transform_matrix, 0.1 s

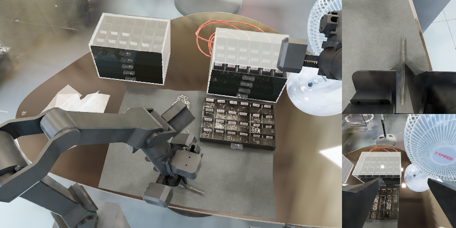R 356 -232 276, 77 -1 -64, -1 -100 0, 85. L 141 12 14, -13 -45 -88, -97 24 2, 3. Camera -119 -1 702, 55 9 -83, 16 -99 0
right matrix: 0.639 -0.006 0.769 0.356 -0.003 -1.000 -0.006 -0.232 0.769 0.001 -0.639 0.276; gripper: 0.085
left matrix: -0.204 -0.970 -0.134 0.141 -0.860 0.243 -0.448 0.012 0.467 0.024 -0.884 0.014; gripper: 0.003

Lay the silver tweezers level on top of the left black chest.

right matrix: 0.638 -0.007 0.770 0.356 -0.004 -1.000 -0.005 -0.232 0.770 0.000 -0.638 0.276
left matrix: -0.200 -0.971 -0.134 0.142 -0.862 0.240 -0.447 0.013 0.466 0.026 -0.884 0.064; gripper: 0.000
